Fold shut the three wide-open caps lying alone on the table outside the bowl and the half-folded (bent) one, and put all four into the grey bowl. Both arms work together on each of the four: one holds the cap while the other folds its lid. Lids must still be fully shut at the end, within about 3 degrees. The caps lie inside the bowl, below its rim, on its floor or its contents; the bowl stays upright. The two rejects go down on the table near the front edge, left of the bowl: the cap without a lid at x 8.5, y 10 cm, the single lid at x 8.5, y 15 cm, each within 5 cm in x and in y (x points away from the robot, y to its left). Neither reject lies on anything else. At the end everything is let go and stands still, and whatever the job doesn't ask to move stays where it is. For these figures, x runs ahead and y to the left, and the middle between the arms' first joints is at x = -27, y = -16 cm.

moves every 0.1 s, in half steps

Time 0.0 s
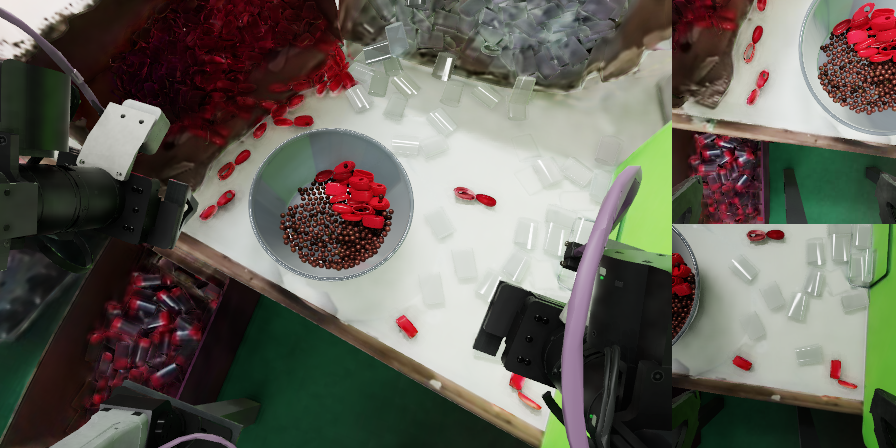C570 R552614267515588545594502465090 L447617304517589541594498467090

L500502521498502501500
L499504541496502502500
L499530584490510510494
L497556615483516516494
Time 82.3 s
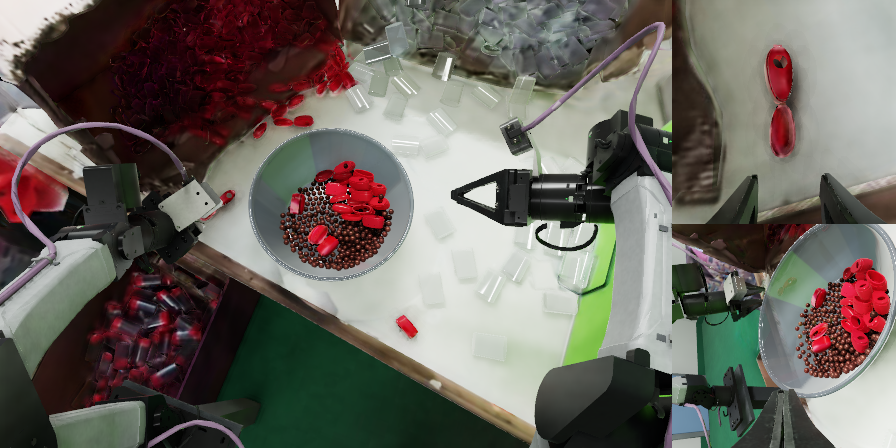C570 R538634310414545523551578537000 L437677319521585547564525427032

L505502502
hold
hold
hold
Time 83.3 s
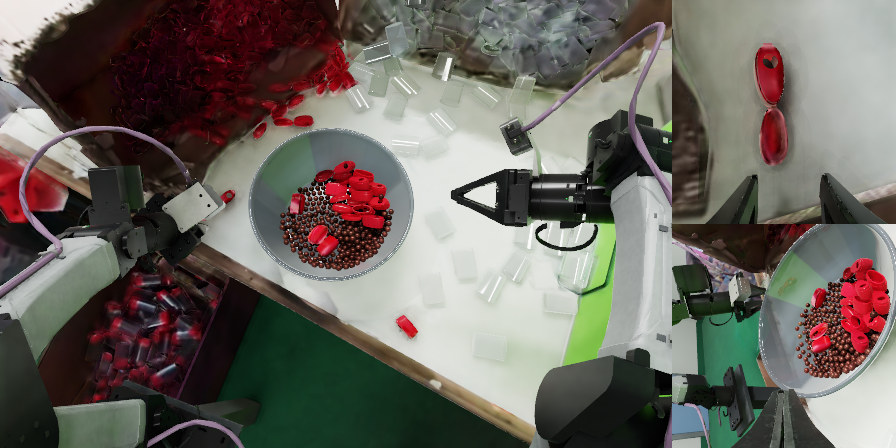C570 R538634310414545523551578537000 L437681319523586545564522426032

L503508532504496500500
L505504536507496501500
L505502536508496502500
L507500535508496502500
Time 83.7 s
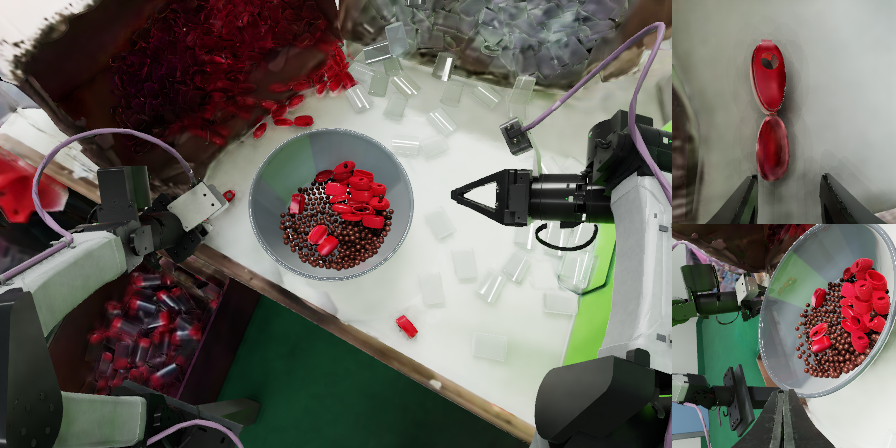C570 R538634310414545523551578537000 L438684321524586545564521426032

L504502534508496502500
L502504533506496503500
L501502531506496503500
L502498529506496503500
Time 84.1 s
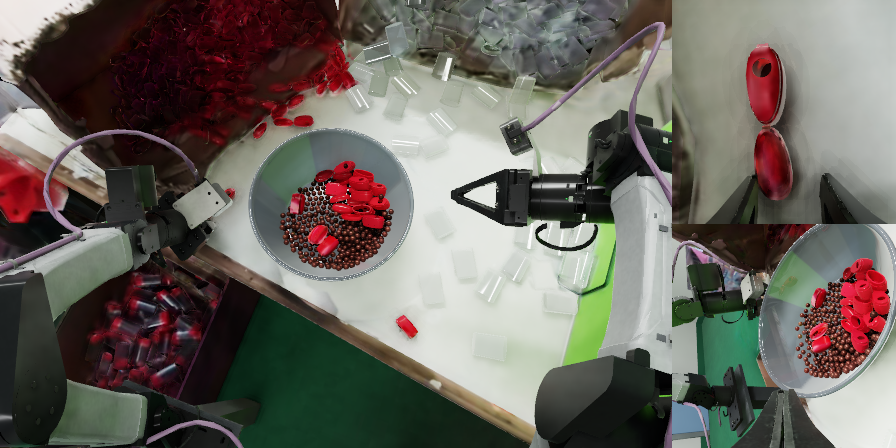C570 R538634310414545523551578537000 L439687323524585546564522427032

L501494524505496504500
L500494518
L499494514
L498494513
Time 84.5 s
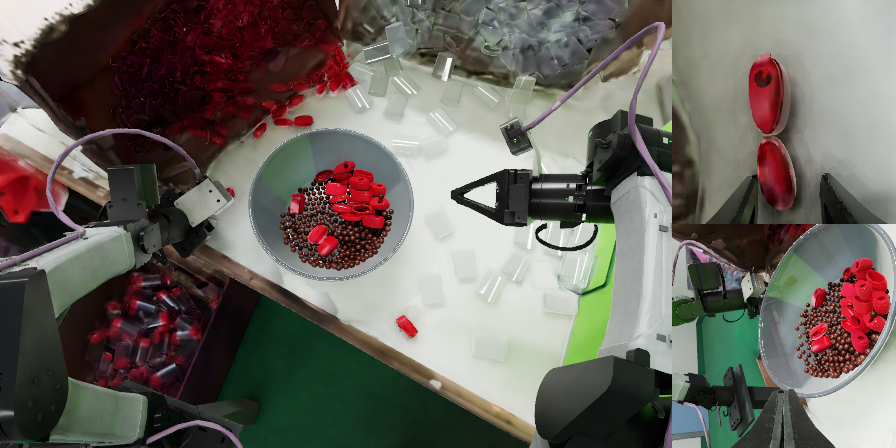C570 R538634310414545523551578537000 L439687324524585547564523427032

L498494513
L498494513
L499494512
L499496507
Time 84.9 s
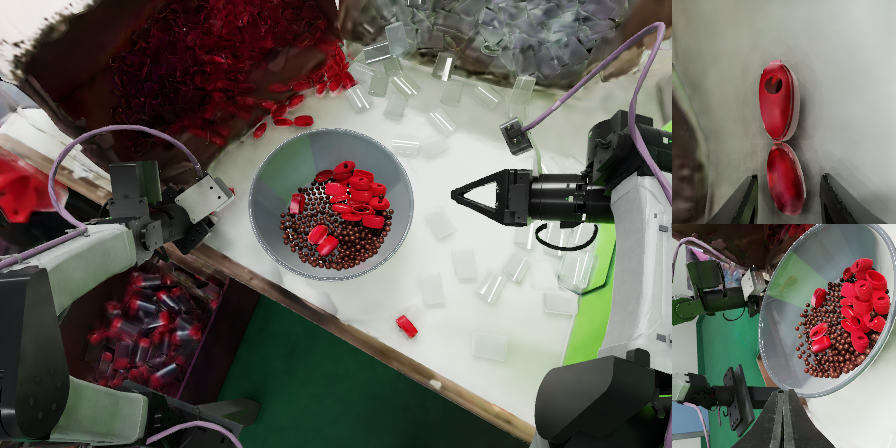C570 R538634310414545523551578537000 L439686325522585548565524428032

hold
hold
hold
hold
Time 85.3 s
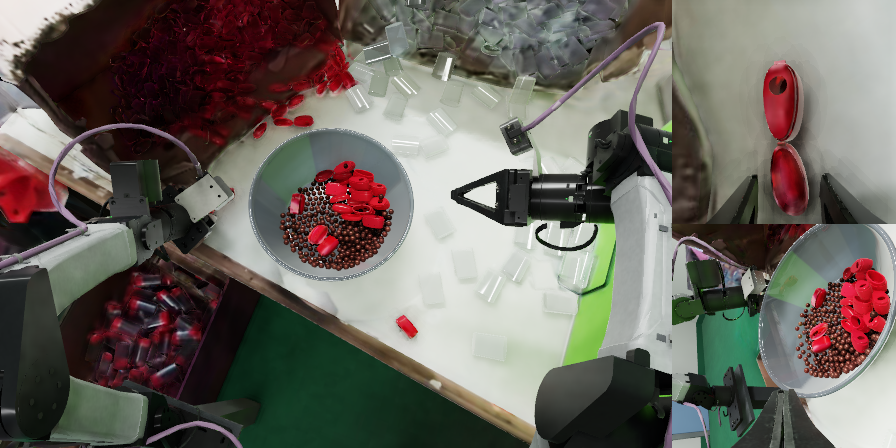C570 R538634310414545523551578537000 L439686326521585548565524428032

hold
hold
L500498500502502499494
L500498500502502499494
L500498500502502499489
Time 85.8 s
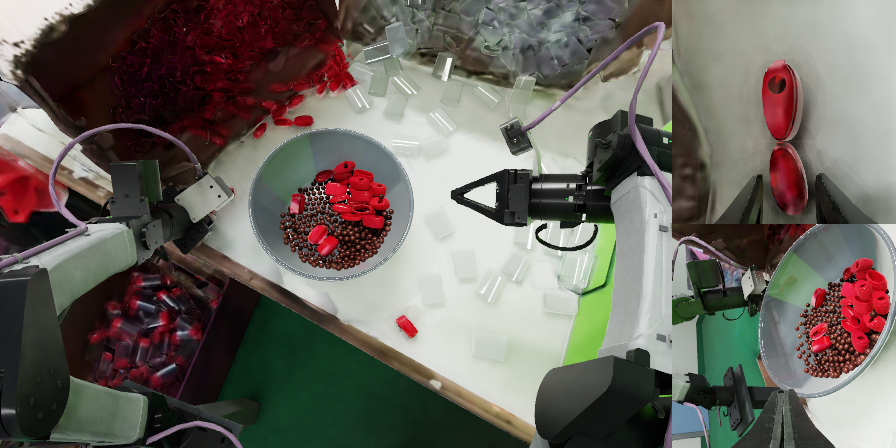C570 R538634310414545523551578537000 L439686325521585548565524428025

L500498500501502497489
L500498500502502499489
L503498501501502497491
L503500501499502498492
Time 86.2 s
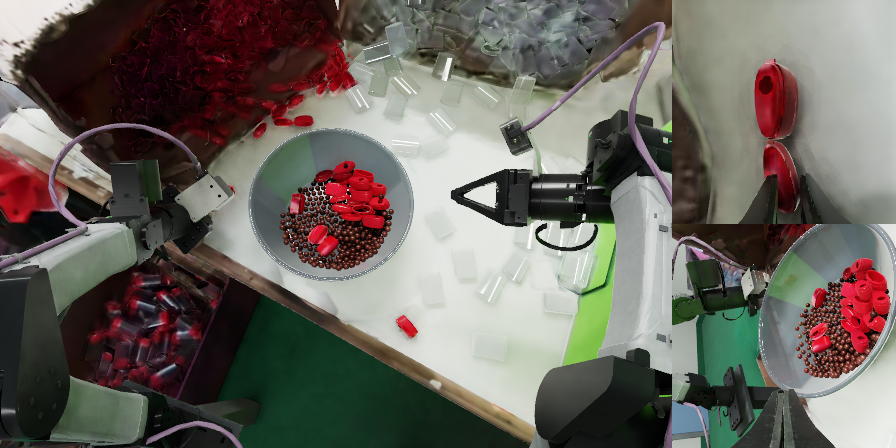C570 R538634310414545523551578537000 L439686326522585549565524428009

L502500499500502500494
L500504496498500501495
L500504496498500501495
L500504496498500501495
L500504496498500501495
R495490496508500498514 L500492491496498497504
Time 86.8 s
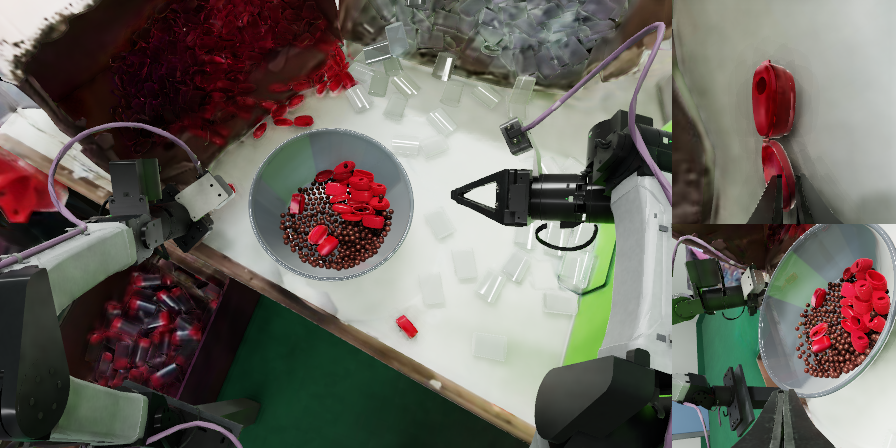C570 R538634310414545523551578537002 L439686326522584549565525428006

R490480490517500493506 L498480488494496494500
R479470482537500485506 L499454478489492483500
R474456480560500477500 L500430470486486474500
R471462484575500471510 L509396466477476458500
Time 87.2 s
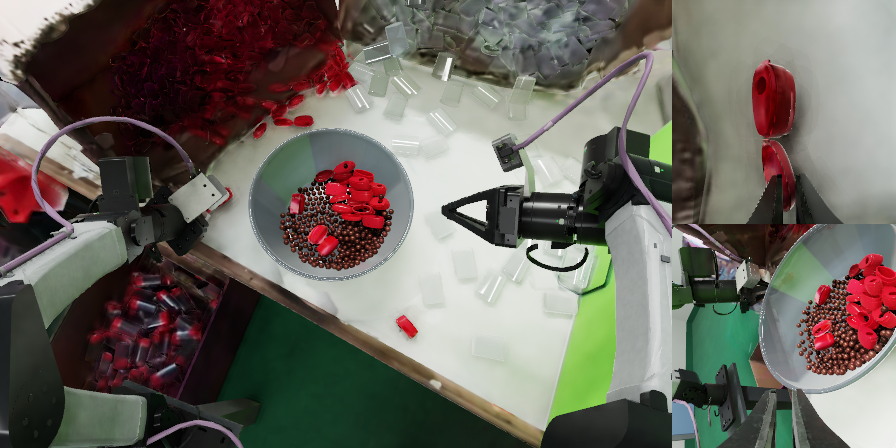C570 R533633304416546527554571546009 L439681323526586544569516429006

R478474498585500468507 L521374459468470444500
R486496512587502467511 L546364442451462433500
R492508520588504469507 L566362424436458426500
R495508525592504469511 L595368411419454425500
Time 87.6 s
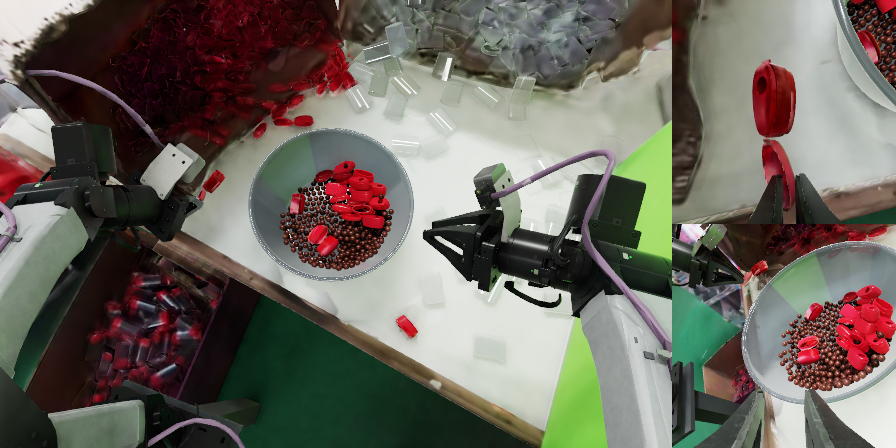C570 R529636298421544542560546565022 L443660319543583536580483442006

R496500527598504471507 L614372408409452426500
R496492531600504472511 L638382411397450430500
R497486533601504473507 L653390417388450435500
R498480535601506476510 L663410432378448445500
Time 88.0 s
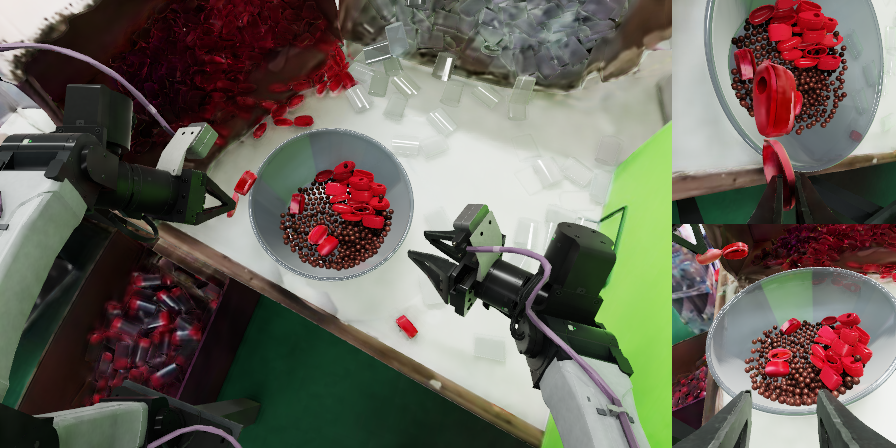C570 R526644296425534557563514576035 L464641311564576512576440474006

R500476534599506477506 L668428445369448454500
R501468531596506481509 L672450461364448466500
R500468530594506482506 L673460472363450476500
R497480529586506486508 L663478488370454485500
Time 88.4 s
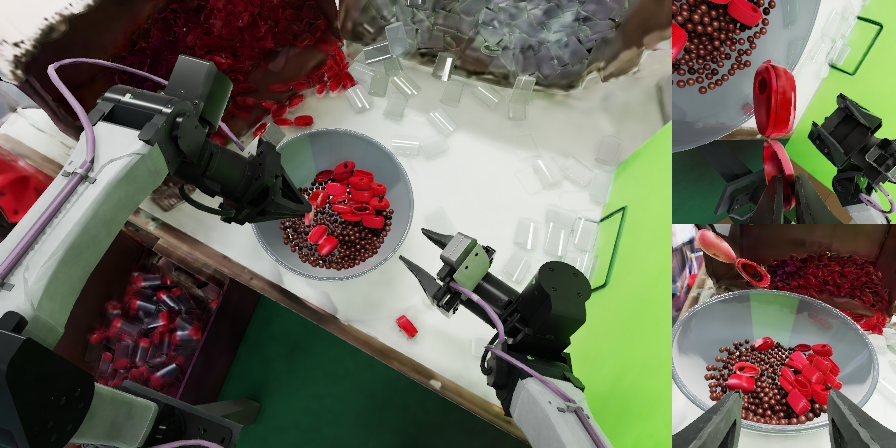C570 R525648298427517566564482575045 L492636306576563483565429529006

R491482525579504487505 L656490499376460493500
R493472524565504490500 L616498504410468496500
R492462520551506493500 L583498508440476498500
R499458514538506495500 L543488504467484497500
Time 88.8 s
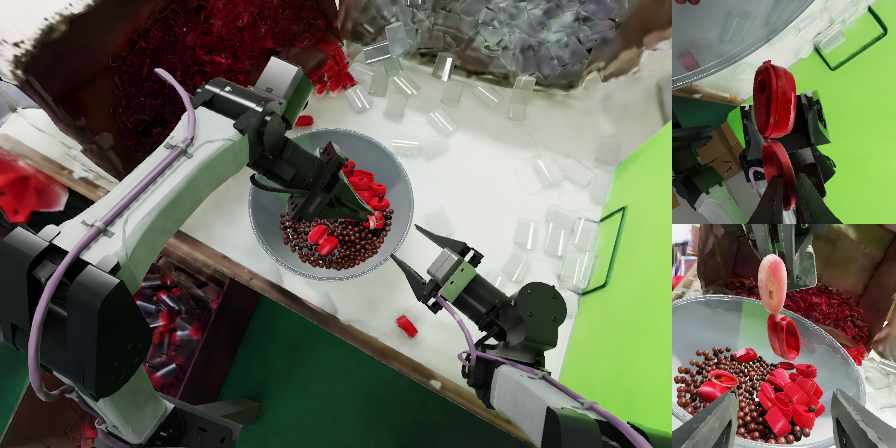C570 R523650300426504568562463569049 L510639306579552468559449563006

R501466511526506498500 L520482508482488496500
R505478509515506499500 L510486506489494497500
R505486509511506499500 L506488503492496498500
R505490509509506500500 L505490502494498497500
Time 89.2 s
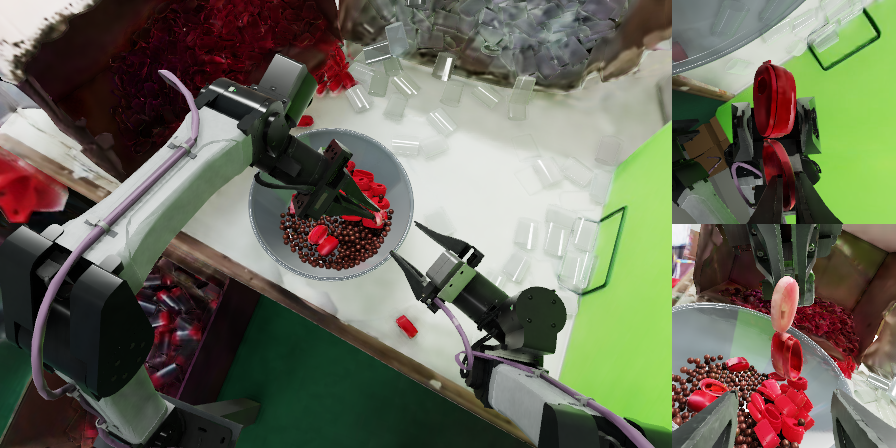C570 R523647301426500568562458567049 L512638307581550468556452567006

R505490509509506500500 L505490502495498498500
R504492507507506501500 L504494503
R503494505 L503496501
R502496504
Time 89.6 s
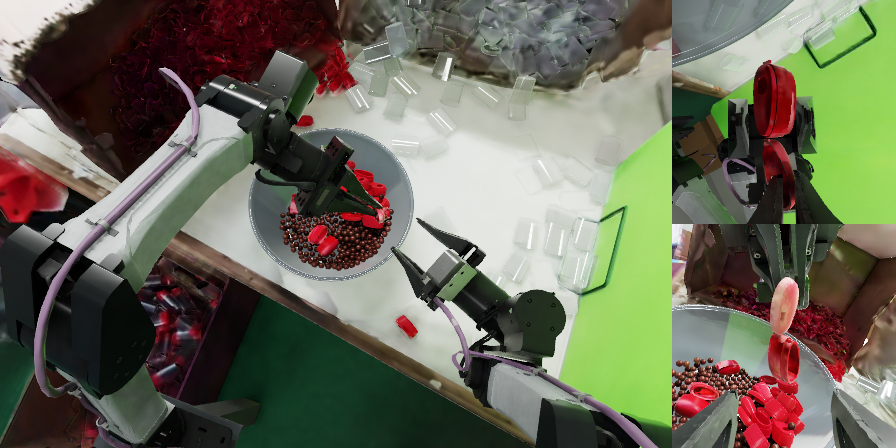C570 R523646301428498570563456564049 L512637307581549468555452568006

hold
hold
hold
hold
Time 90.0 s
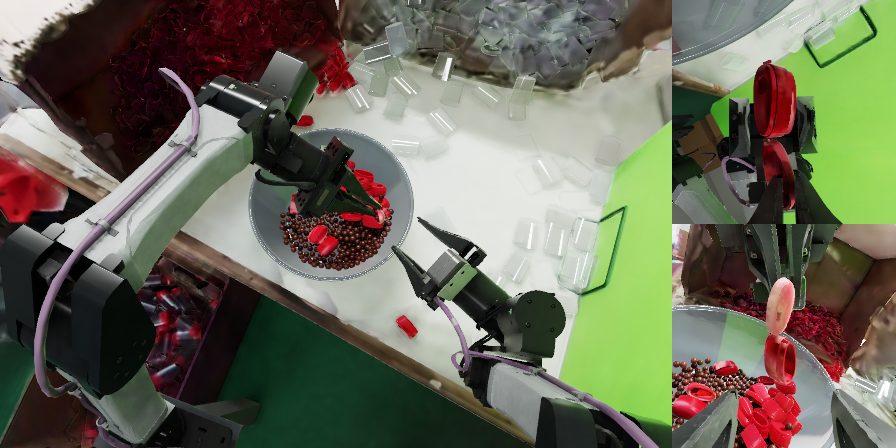C570 R523646302429498570564456563049 L512637307581549468555453569006

hold
hold
hold
R499500498485500510500 L497502499510504497500
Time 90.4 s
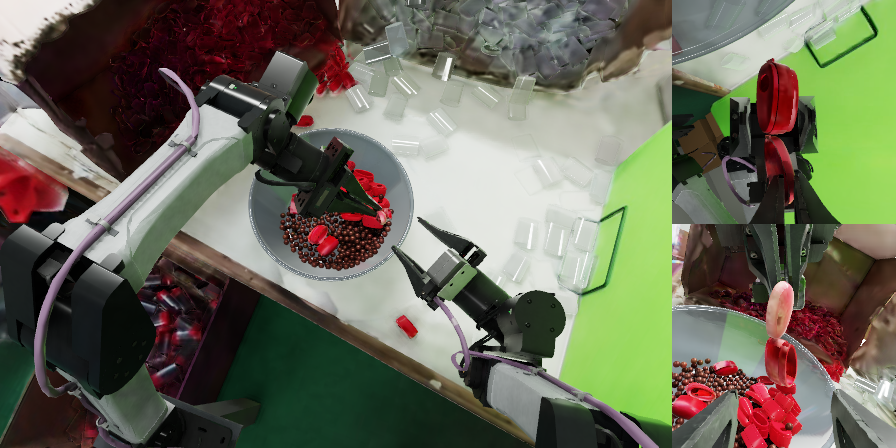C570 R523646302429498570564456564049 L512637307581549468555453569002

R501498497472500519500 L496504497520508494500
R502496499445500538500 L497506495537514489504
R504486498428502552500 L495508491552520484500
R500500500500500500500 L500500500500500500500
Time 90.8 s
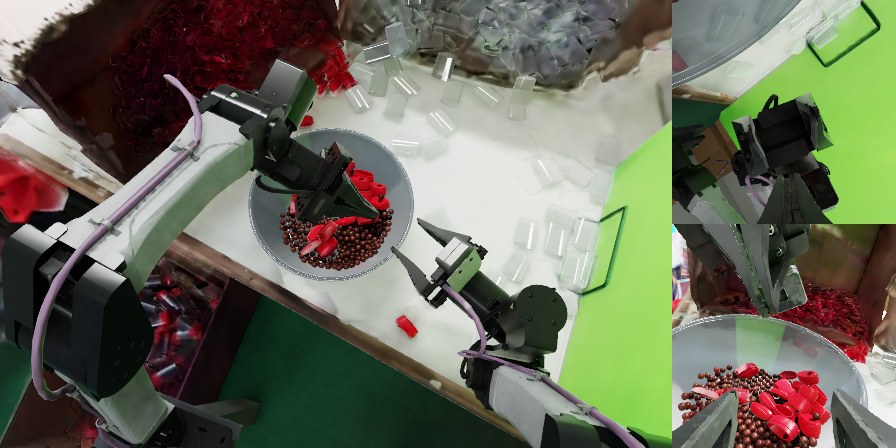C570 R523646301429502570568481570049 L512639306581549468557445562000

R500500500500500500500 L500500500500500500500
R501506502506500494500 L501496502
R499492498 L499508494
R499488498 L497510495
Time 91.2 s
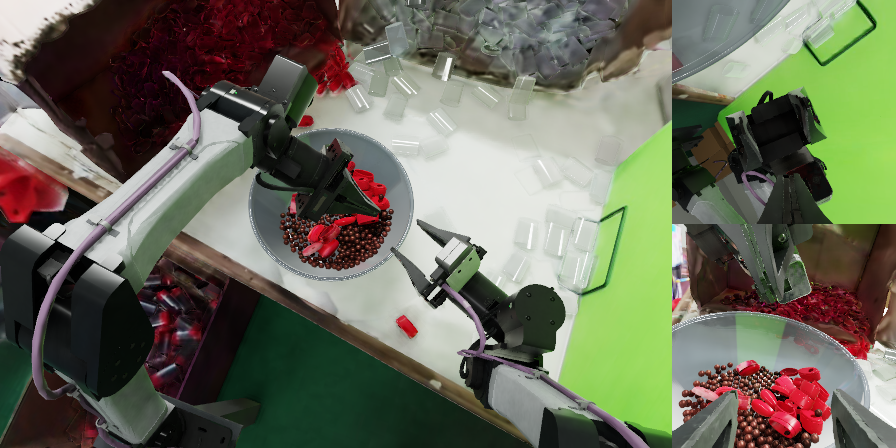C570 R523648301429503570568480570049 L512638307582549469556445562000

R499488498 L497508495
R499488498 L485512501505504502514
R501488497 L472514508513508502506
R499490498 L449532520538524503505
R499490498 L429546538561538504500
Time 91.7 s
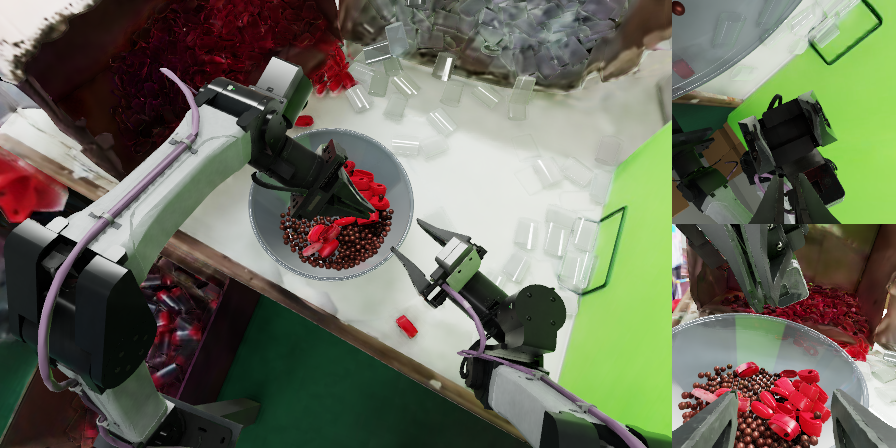C570 R523647301429502570568479570049 L509640308580550468559441554006

R500496500 L420566545584556505512
L417582540595572508510
L423594530595584508513
L425598526593592509509
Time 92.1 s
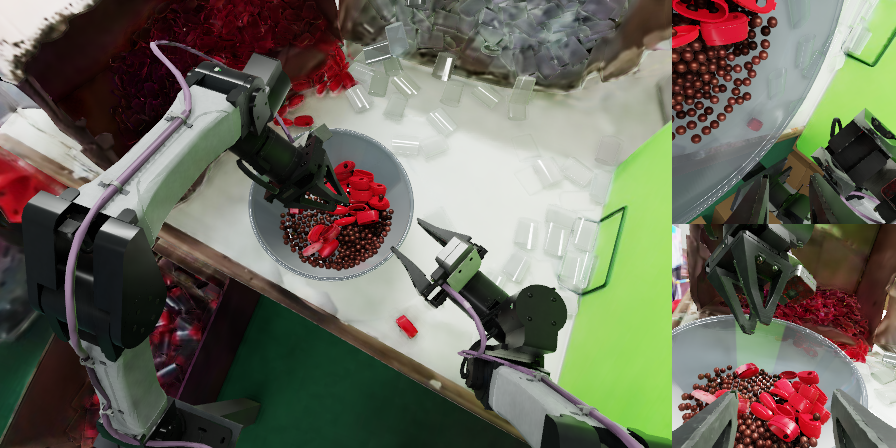C570 R523647301429502570568479570049 L499651315570564468569428508022

L433594520582592509510
L441584518572588507506
L454572511557576506506
L464564508548564504500
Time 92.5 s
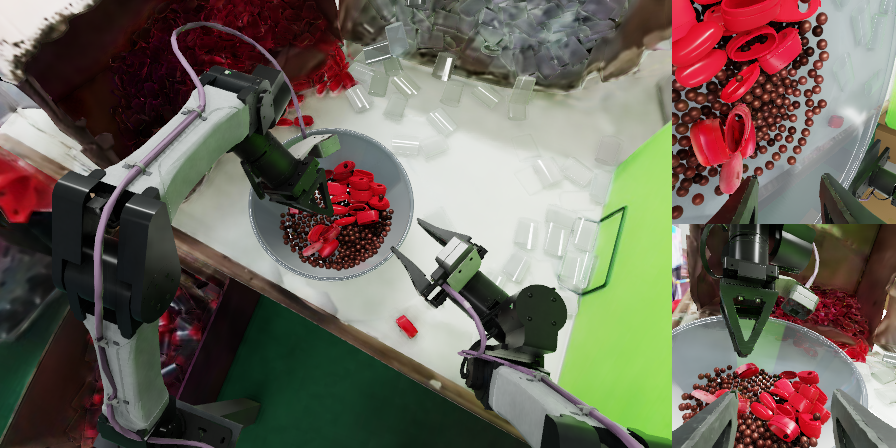C570 R523647301429502570568479570049 L493663316556575466564434460032

L472552503533546503500
L482544500522532504500
L486536499514520504500
L487528498507512505500
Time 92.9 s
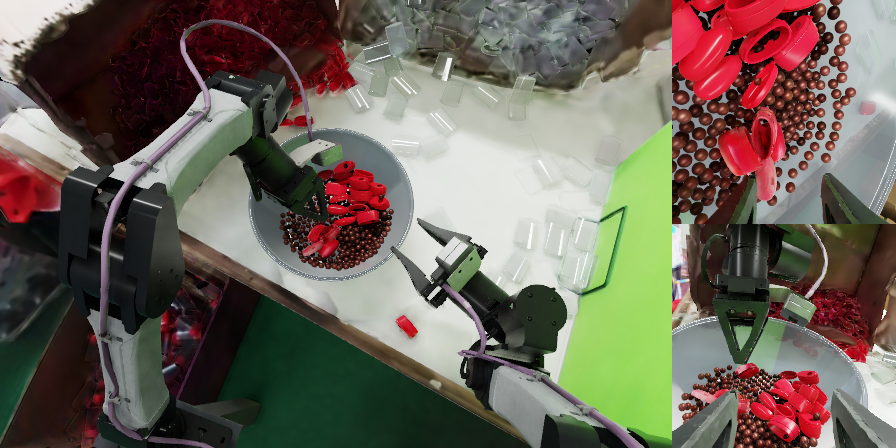C570 R523647301429502570568479570049 L491667317552578466556438445033

L487520498506508506500
L489516497503506505500
L491516496503506505500
L491516496503504505500
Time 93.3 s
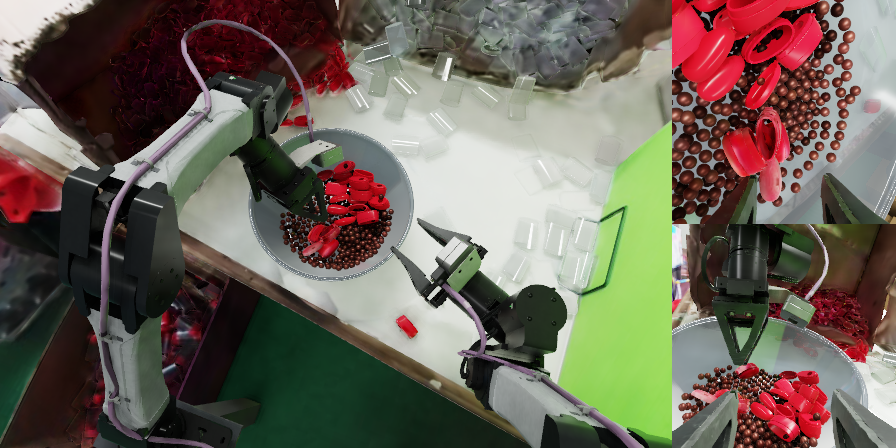C570 R523647301429502570568479570049 L491668317551579466556439443033

L491514496503504505500
L493508499
hold
hold
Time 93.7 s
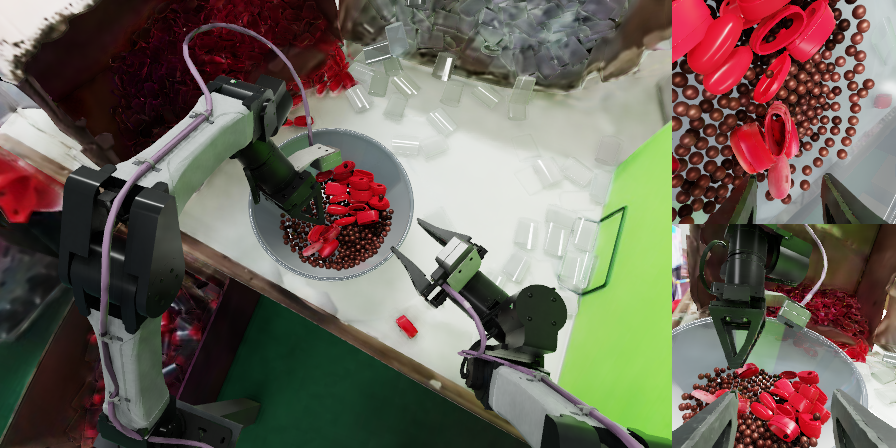C570 R523647301429502570568479570049 L490670316549580466556441442033

hold
hold
L506502503497500499500
L512508505496502500500
L522518511491504500500
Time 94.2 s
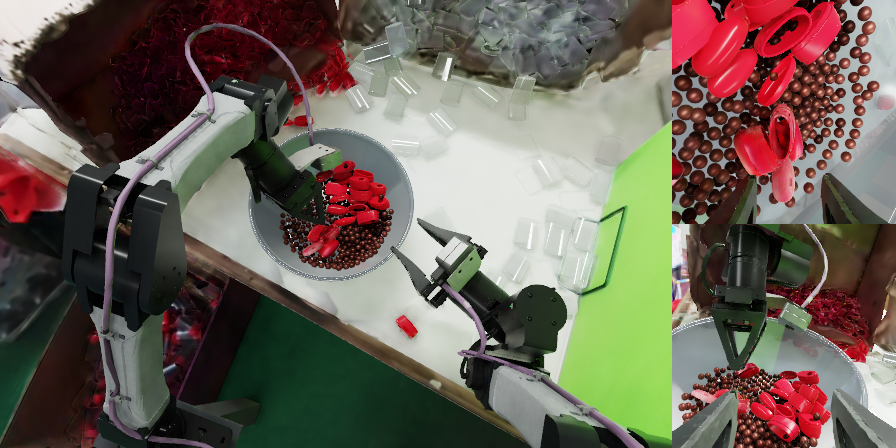C570 R523647301429502570568479570049 L490671317549580465556441442033

L530524514487506500500
L531524504487506500500
L530520493487506500500
L522512482491504500500
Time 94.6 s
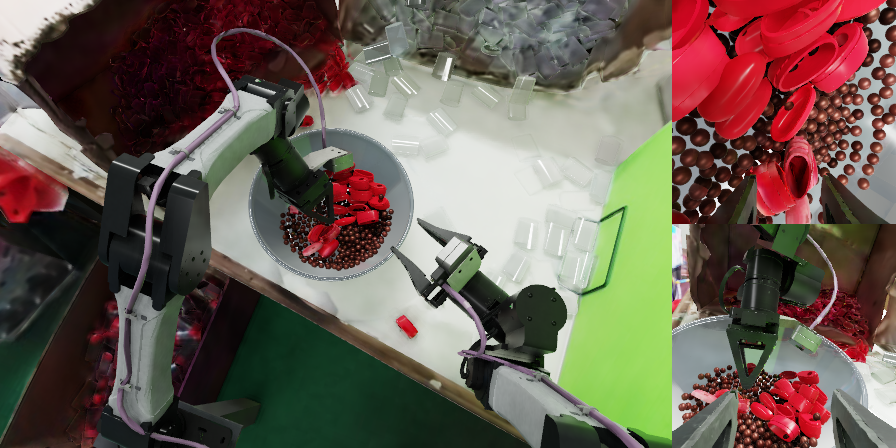C570 R523647301429502570568479570049 L494677319546579460555439443033

L521508484495502498500
L519508485
L517512484
L515512485496496497500
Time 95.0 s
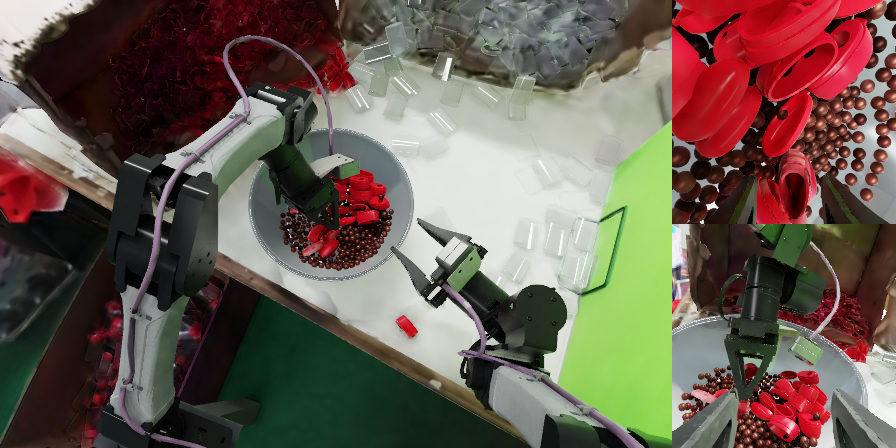C570 R523647301429502570568479570049 L496680317545579459554439442033

L513510486496496497500
L512502489498496496500
L511496492498496496500
L511490494498496496500
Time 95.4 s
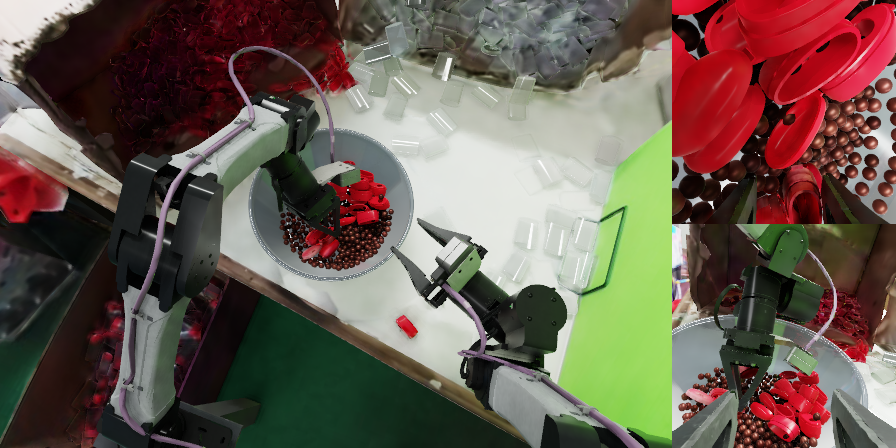C570 R523647301429502570568479570049 L496683315545579458554439443033

L510486497498496496500
L510484497498496496500
L510484497498496496500
L510484497498496496500
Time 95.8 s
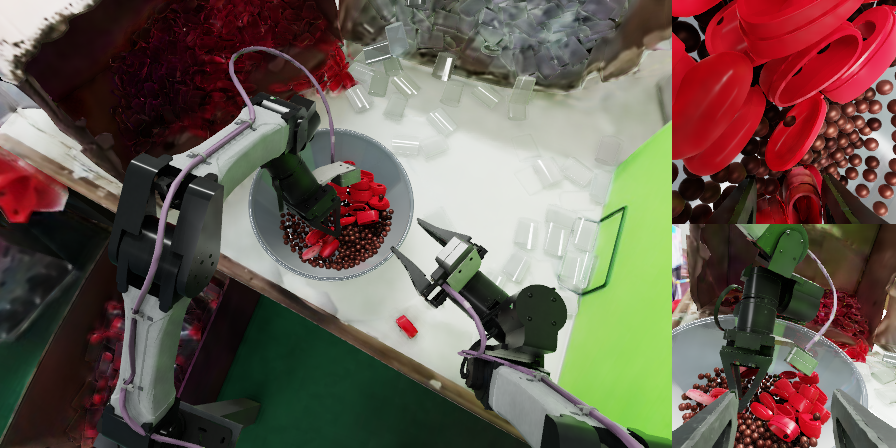C570 R523647301429502570568479570049 L496683315545579458555439443033

L510486497498496496500
L508486498
L504488500
L503488501
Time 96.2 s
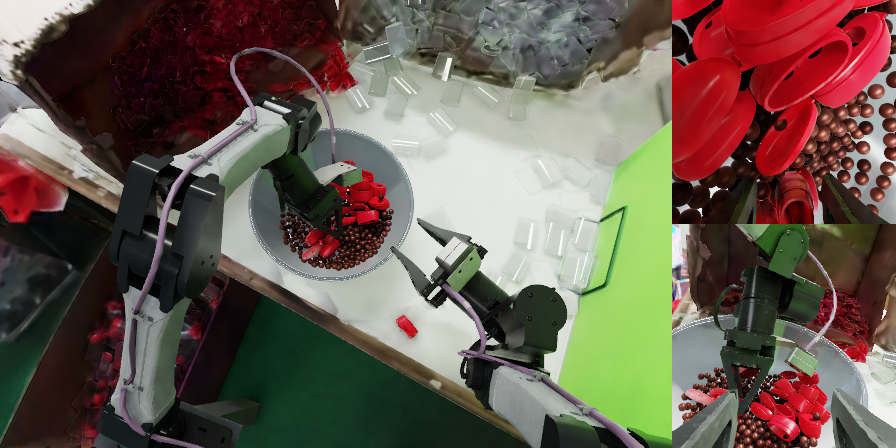C570 R523647301429502570568479570049 L497682315546578458555437445033

L501490502
L501492502
hold
hold
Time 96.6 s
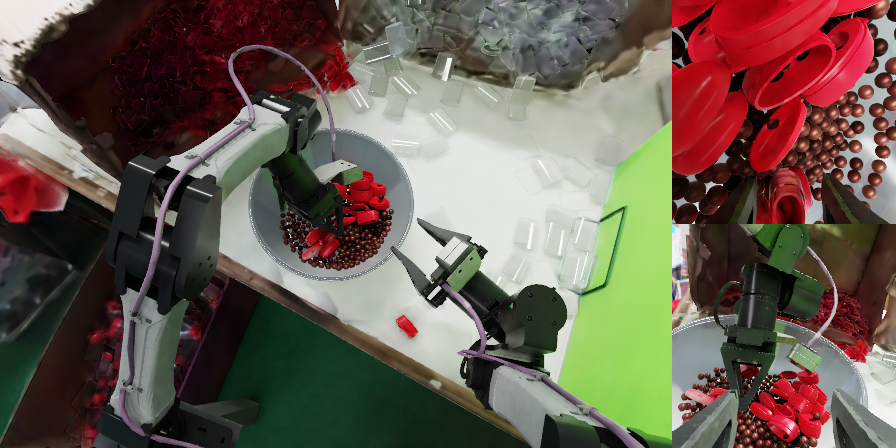C570 R523647301429502570568479570049 L498681315547578458555437444033

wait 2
L498502501502498499495
L497502499503498496495
L498502501504496495494
L500500504507494492500
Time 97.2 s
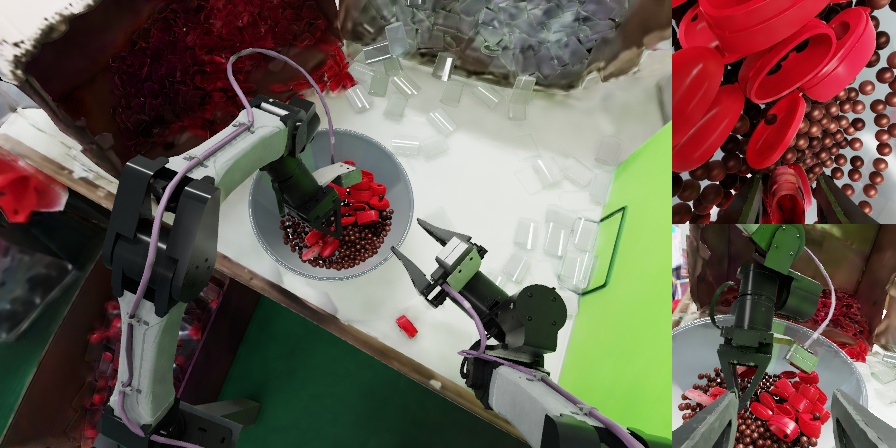C570 R523647301429502570568479570049 L497681314548578459554437444027

L502500508509492491495
L502502508509492491500
L500502509508492494500
L496502509506494494500
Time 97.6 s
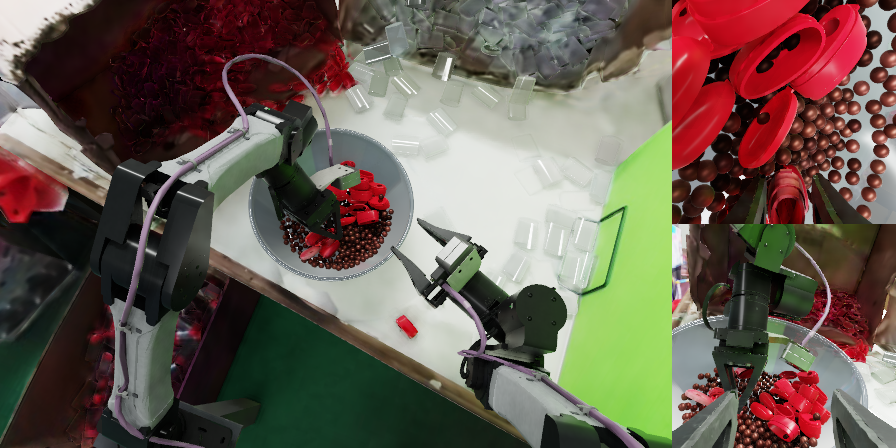C570 R523647301429502570568479570049 L498681313551577462554437444023

L492502506505494497500
L488502504
L488502502
L488502502
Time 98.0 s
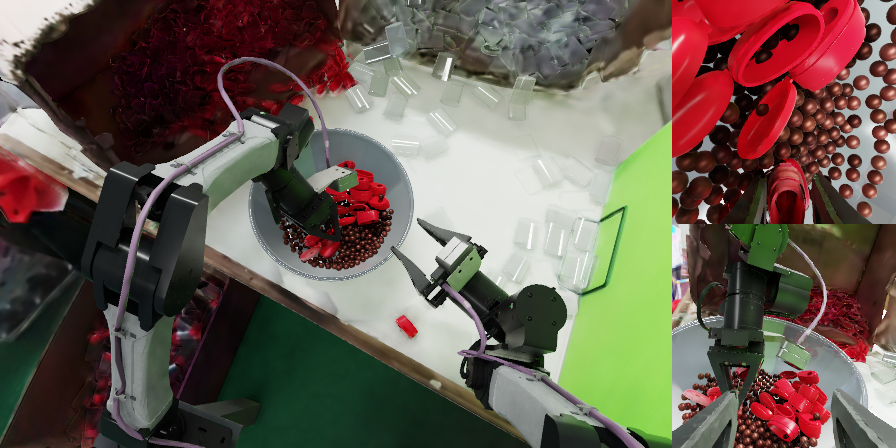C570 R523647301429502570568479570049 L497681312552577464554437444023

L491502505
L492502506
L492504506
L492504506
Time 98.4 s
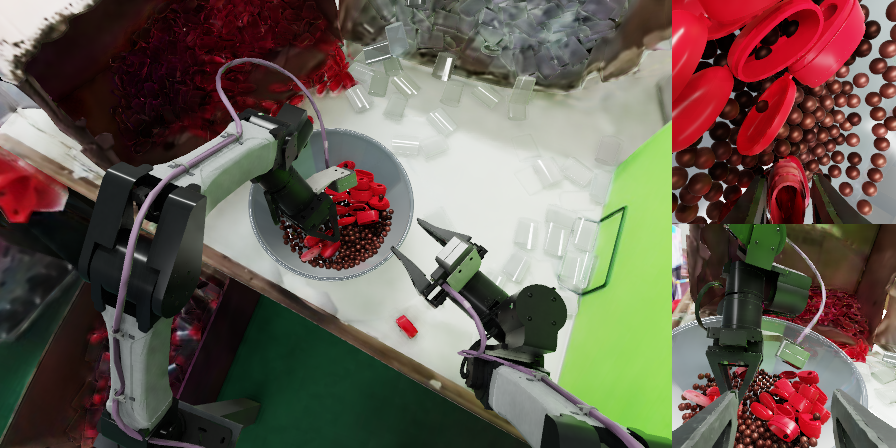C570 R523647301429502570568479570049 L497681312552577464554437444023

L492502506
L494502506
L497502504
hold
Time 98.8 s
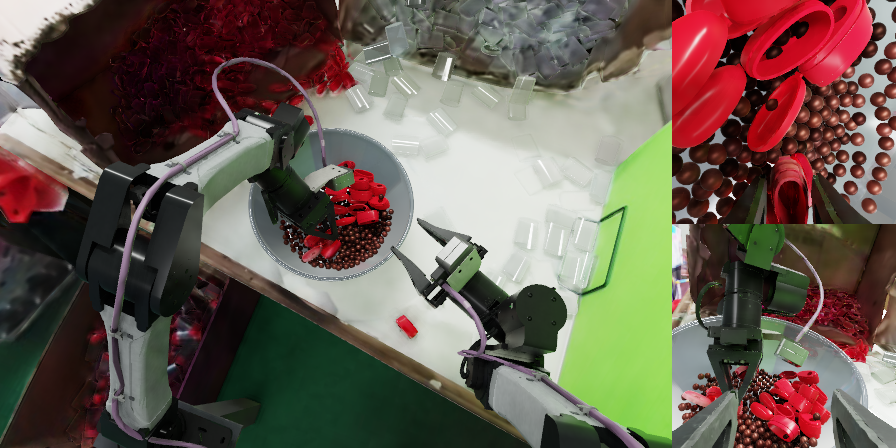C570 R523647301429502570568479570049 L496681313553577465554438444023

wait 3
L499500498500502500494
L500500500500502500494
L499500498500502500489
L499500498500502500490
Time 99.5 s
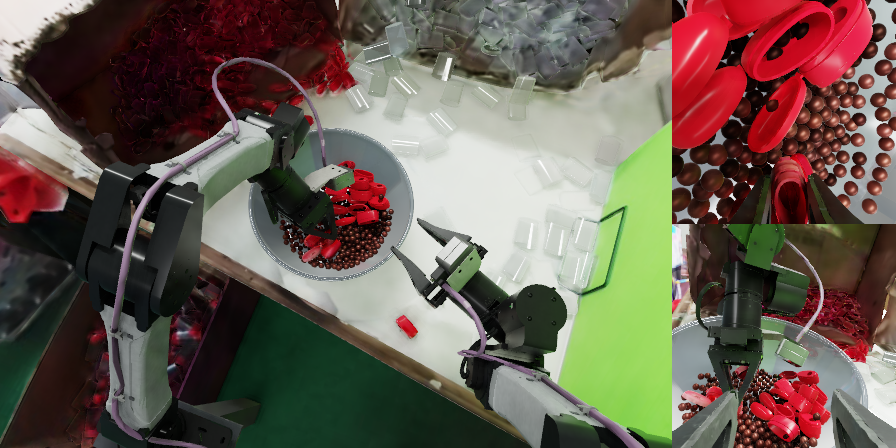C570 R523647301429502570568479570049 L496681313553577465554438444018

L499500498500502500491
L500500500500500500494
L500500500500500500494
L499502498500500500504
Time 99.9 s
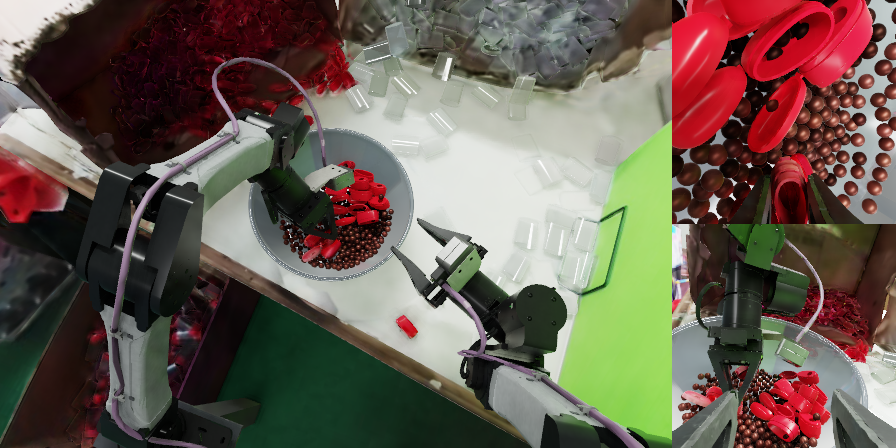C570 R523647301429502570568479570049 L496681313553577465554438444018

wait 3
R497498481490502507500 L501496497
R492496464479504516500 L501490497
R464490449449514536500 L503478496
R437480445423522552500 L504468495
R414478471403532565500 L507456496
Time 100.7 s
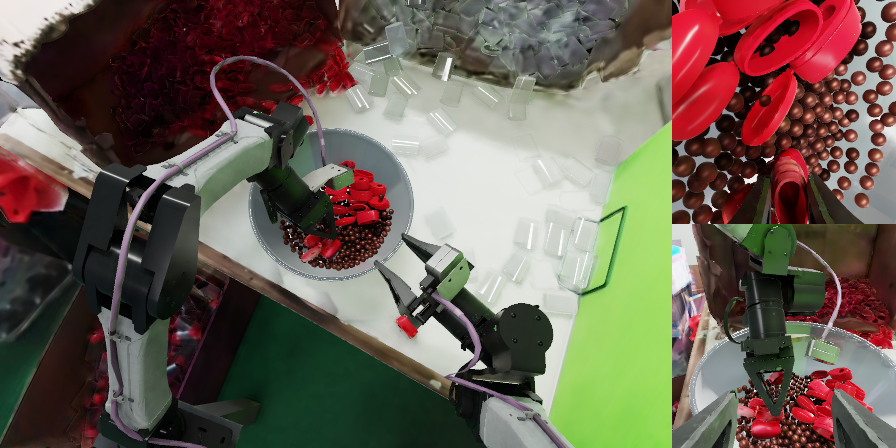C570 R514642294430505571571503570049 L496679312553577465554438444018

R413494499388542571500 L510448497
R419524531376556573496 L514436504
R425534556369566569500 L516428509
R440536566384570559500 L520416512506502490500
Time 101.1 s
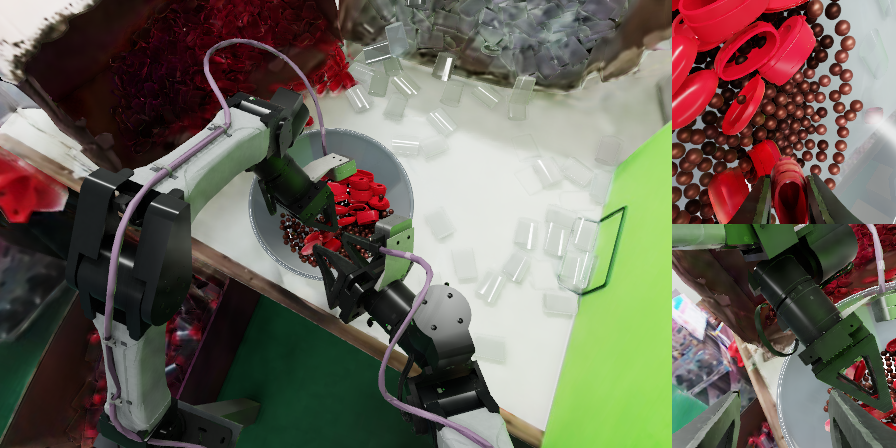C570 R494637297437521575570557543046 L497671314553578466554438443018

R453540570399570549500 L520408512511504478500
R485556549426554530500 L517386516528510455500
R508558528449540516500 L518368525546514433500
R522542507470526507500 L500368534547514434500
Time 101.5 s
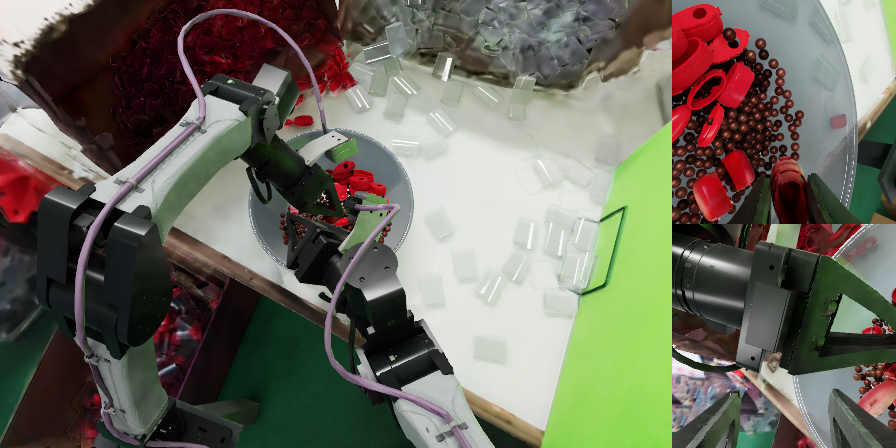C570 R487643304449539577565576505046 L498655316566570474540438432018

R518520504484516504500 L485380540541512444500
R514502504492510502500 L485428535526510464500
R509496504496506502500 L488462524513508477500
R507494505 L496482509507506487500
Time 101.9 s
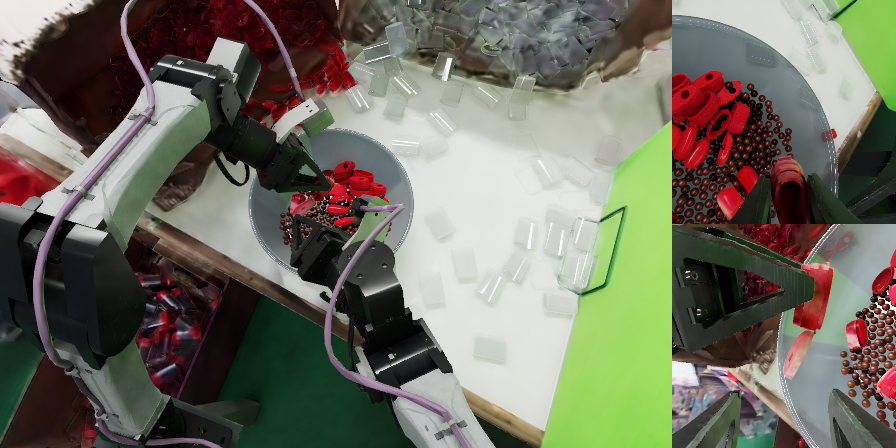C570 R488644304452542577565576498046 L494644320576562481528443423018

R506496503 L503492505502504492500
R505496504 L506496506501502493500
R504496503 L506496506499502494500
R503496501 L506496506499502494500
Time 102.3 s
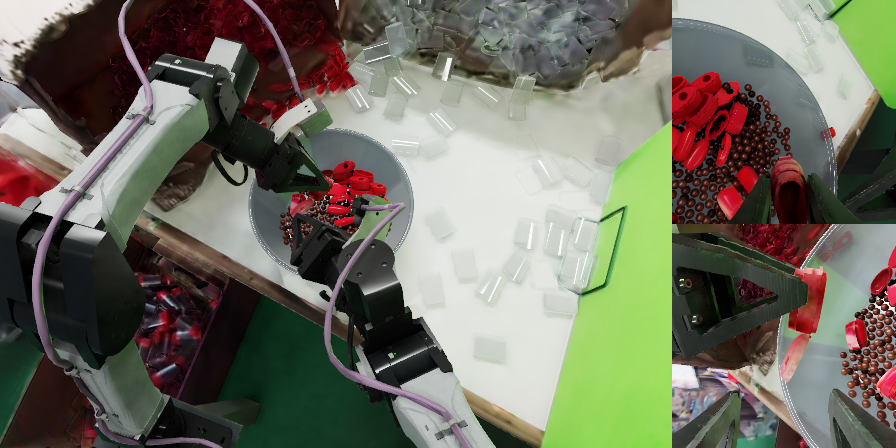C570 R489644304453543577564576497046 L494644320577561481526443422018

L506496508
L505498509
L504504507
L502508504
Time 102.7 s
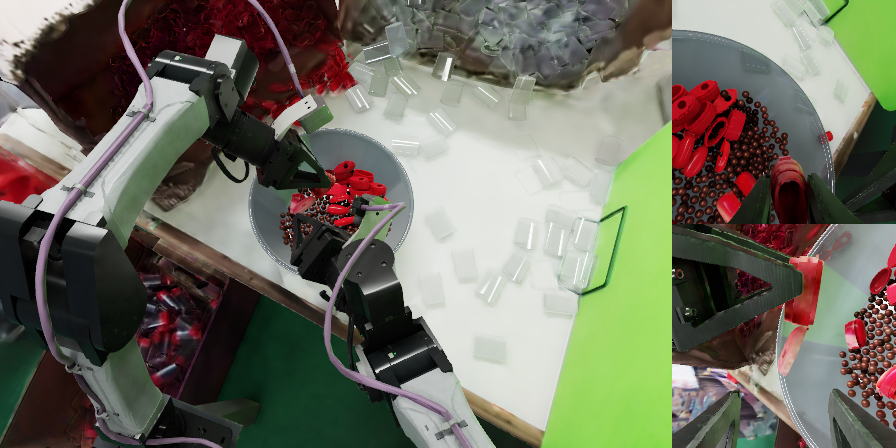C570 R489644304453543577565576497046 L495643321578559480524443422018

L501506502
hold
hold
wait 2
R498496501503500501494
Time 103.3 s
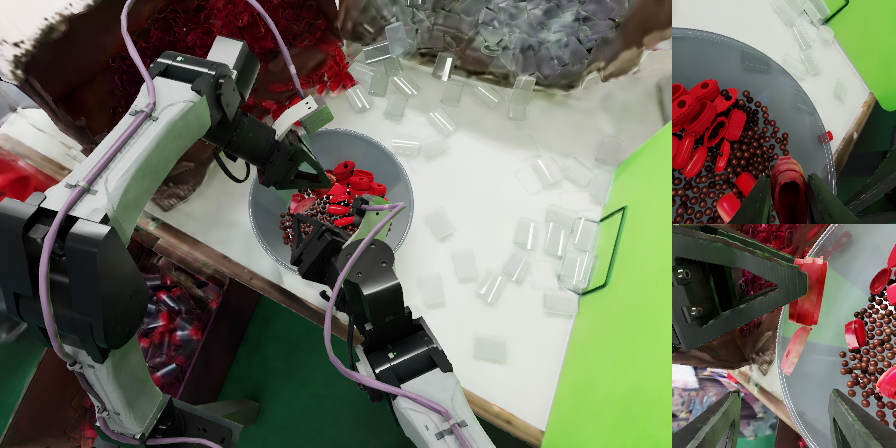C570 R489644304453543577565576497045 L495644321578559480524442422018

R497496504501500502494
R495494512501502506489
R492492520501504511489
R487496527500506513489
